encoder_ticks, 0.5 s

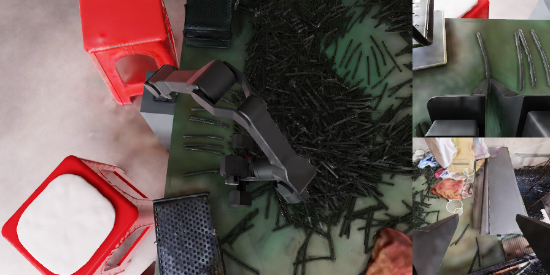R joints -1 70 73 -44 0 0, 352 -335 267, 75 -2 -66, -1 -100 1, 86. L joints -37 129 90 -85 23 148, 191 102 15, -64 0 -77, -3 100 2, 2. Camera 153 -1 747, -2 26 -97, 100 9 0
2041,2845,2880,1545,2051,2046,86,1627,3513,3077,1082,2307,3732,2

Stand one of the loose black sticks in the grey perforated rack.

2041,2845,2880,1545,2051,2046,86,1558,3374,3083,1066,2265,3725,0
